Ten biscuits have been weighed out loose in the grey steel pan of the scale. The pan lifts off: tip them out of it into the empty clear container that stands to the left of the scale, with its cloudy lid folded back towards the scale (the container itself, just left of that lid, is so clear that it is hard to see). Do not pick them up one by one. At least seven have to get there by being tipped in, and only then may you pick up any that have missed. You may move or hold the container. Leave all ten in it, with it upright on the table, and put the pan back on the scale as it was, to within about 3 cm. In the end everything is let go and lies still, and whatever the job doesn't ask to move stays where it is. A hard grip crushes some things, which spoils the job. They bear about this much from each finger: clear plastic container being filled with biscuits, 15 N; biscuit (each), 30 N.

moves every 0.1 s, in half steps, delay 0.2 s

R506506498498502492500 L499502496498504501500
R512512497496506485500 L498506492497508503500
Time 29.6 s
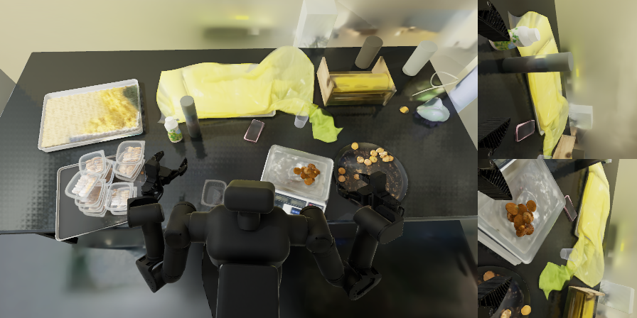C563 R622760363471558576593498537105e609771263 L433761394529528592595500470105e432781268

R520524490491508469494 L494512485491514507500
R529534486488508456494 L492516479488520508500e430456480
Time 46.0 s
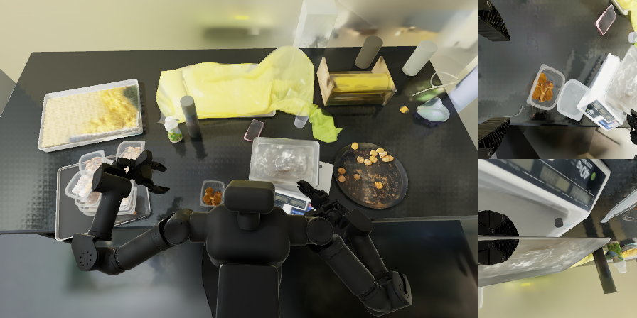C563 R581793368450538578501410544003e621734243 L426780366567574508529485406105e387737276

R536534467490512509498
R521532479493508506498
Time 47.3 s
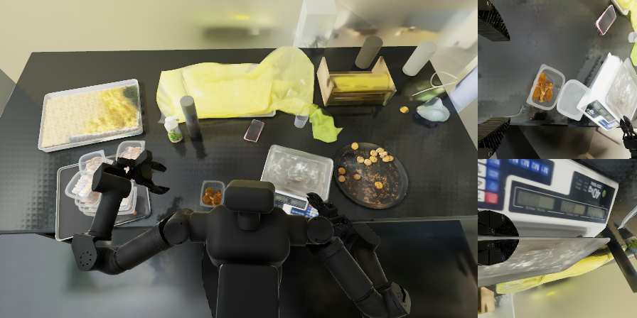C563 R592803359457541580515415551003e616732239 L426780366567574508529485406105e387737276

R501498502500500500515
R501498502500500500512
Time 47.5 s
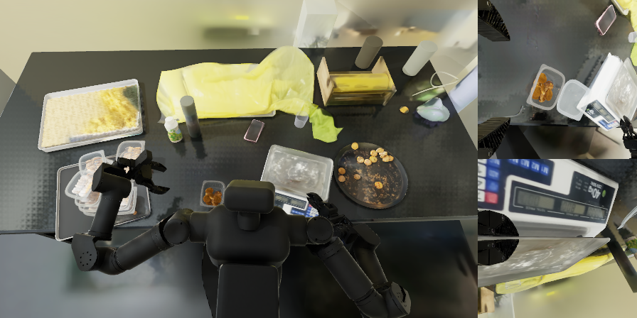C563 R592803359457541580515415551004e616732239 L426780366567574508529485406105e387737276

R502498499499500498505
R506496492499498498505
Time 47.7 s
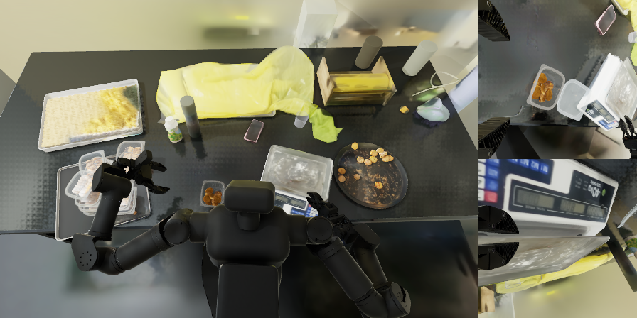C563 R592803359457540581516415551014e616732239 L426780366567574508529485406105e387737276

R510492483
R520492467499502498510
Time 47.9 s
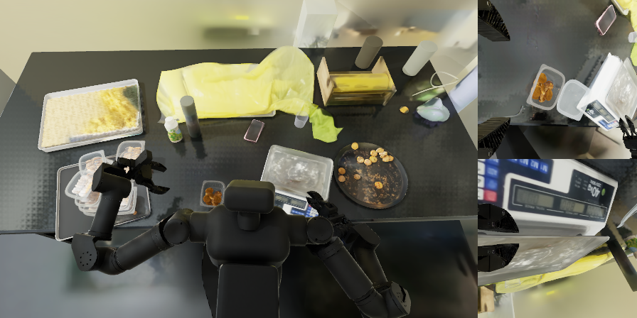C563 R592802359456540580515415551017e616732239 L426780366567574508529485406105e387737276

R525488457499502498508
R530486450498500499513
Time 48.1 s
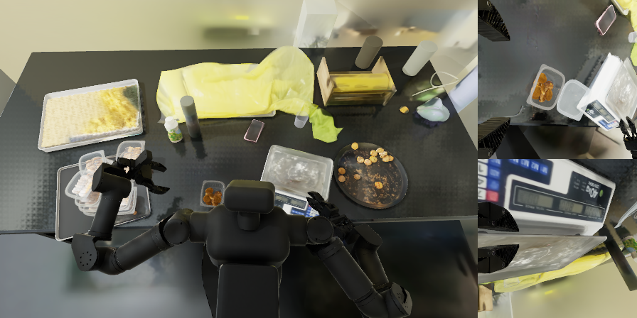C563 R592801357456540580515415550020e616730238 L426780366567574508529485406105e387737276

R531482450498500499510
R532472451498502499518
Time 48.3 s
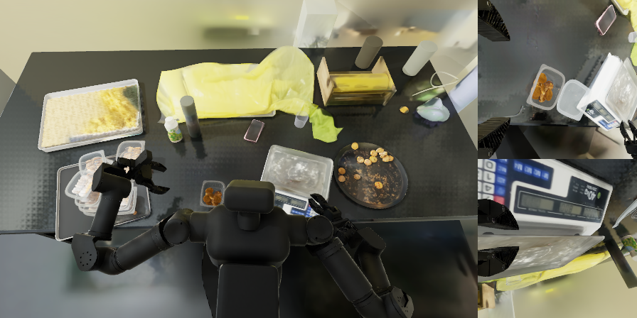C563 R594799353456539581516415550026e614728235 L426780366567574508529485406105e387737276

R532460451497502497514
R526456461499502496519
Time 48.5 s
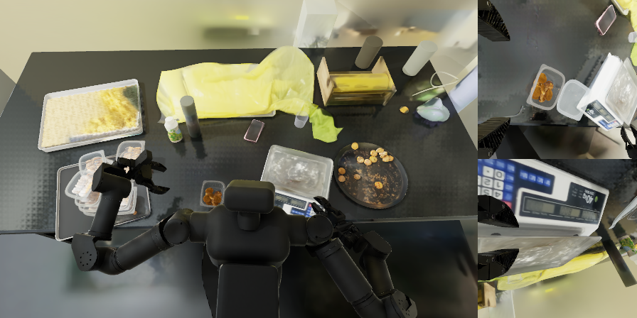C563 R597797348456539580516415550034e612724234 L426780366567574508529485406105e387737276

R520456469499500498513
R511464480498500499513
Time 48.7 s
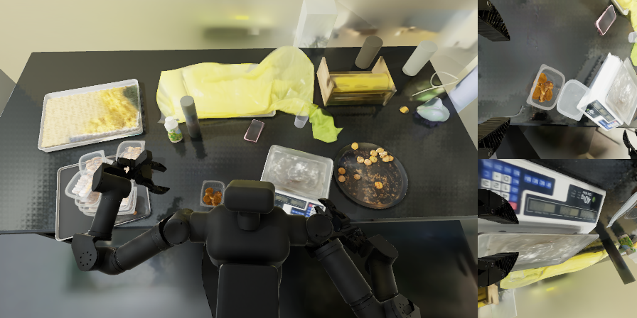C563 R600792344456540581516415551045e610719232 L426780366567574508529485406105e387737276

R511476487497500497507
R504490491
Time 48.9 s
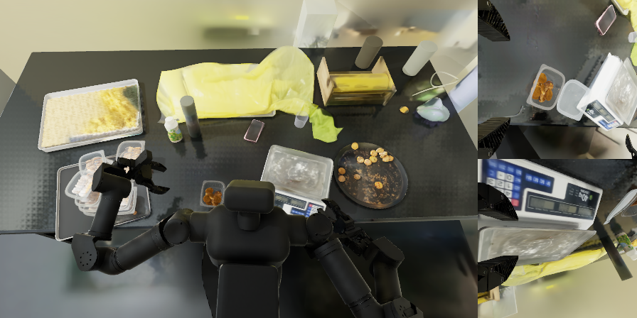C563 R601787341456540581516415550054e608716231 L426780366567574508529485406105e387737276

R501498496
hold
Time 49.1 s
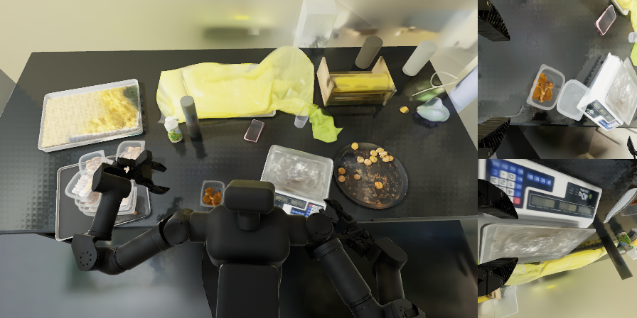C563 R602785340457540581516415551059e608713230 L426780366567574508529485406105e387737276

hold
hold
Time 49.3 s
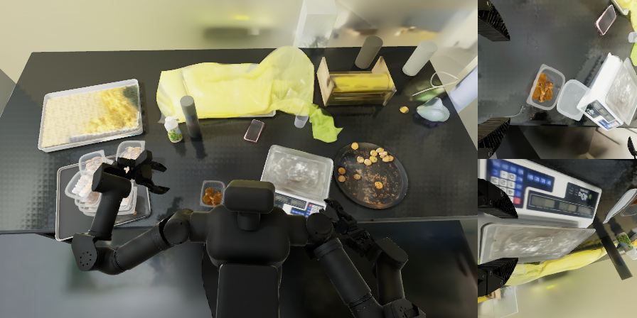C563 R602785340457540580515415551059e607713230 L426780366567574508529485406105e387737276

hold
hold
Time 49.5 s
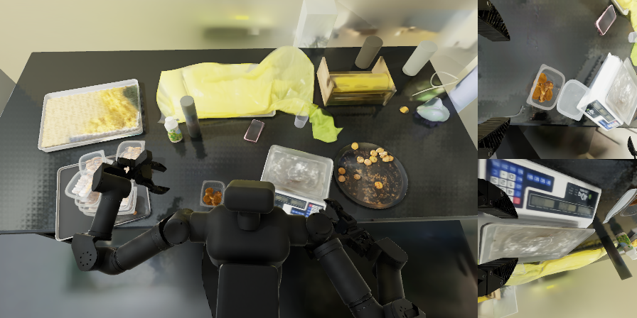C563 R602785340457540580515415551059e607713230 L426780366567574508529485406105e387737276

hold
hold
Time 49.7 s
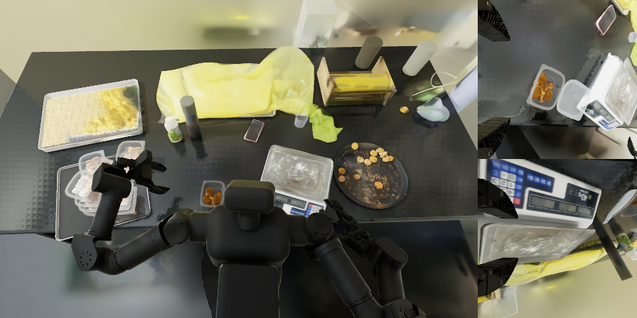C563 R602785340457541580515415551059e607713230 L426780366567574508529485406105e387737276

hold
hold
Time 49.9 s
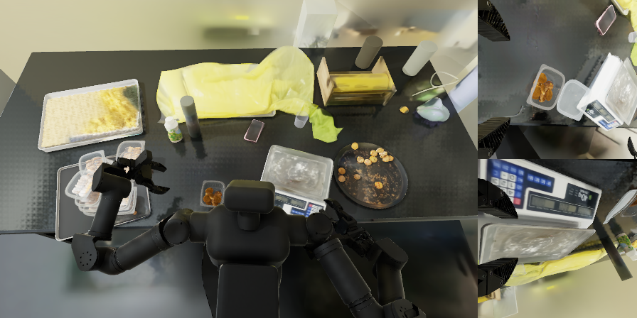C563 R602785340457541580515415551059e607713230 L426780366567574508529485406105e387737276

hold
hold
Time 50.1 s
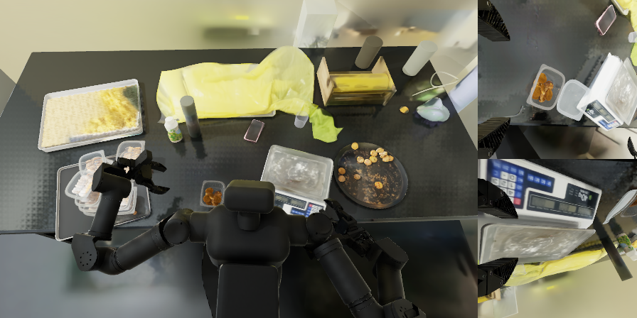C563 R602785340457541580515415551059e607713230 L426780366567574508529485406105e387737276

hold
hold
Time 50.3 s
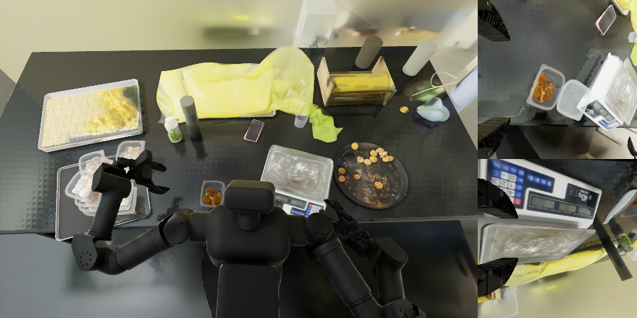C563 R602785340457541580515415551059e607713230 L426780366567574508529485406105e387737276

hold
hold
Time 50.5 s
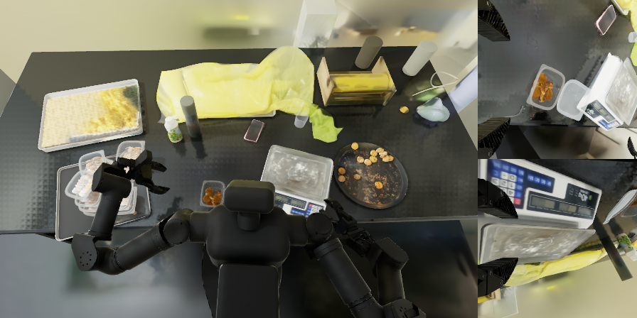C563 R602785340457541580515415551059e607713230 L426780366567574508529485406105e387737276

done
